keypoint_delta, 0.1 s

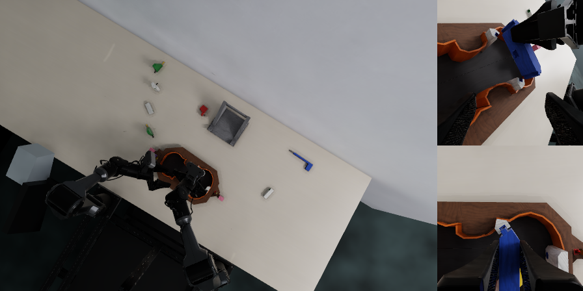R -108 1211 -31, 22 92 31, 83 -1 -56, 21. L -234 1211 -39, 84 50 -22, 22 -67 -71, 79. Camera 1314, -1 100 8, 100 1 0

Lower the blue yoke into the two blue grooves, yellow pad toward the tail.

R500502501518501488482501512 L500500500501497497499503503
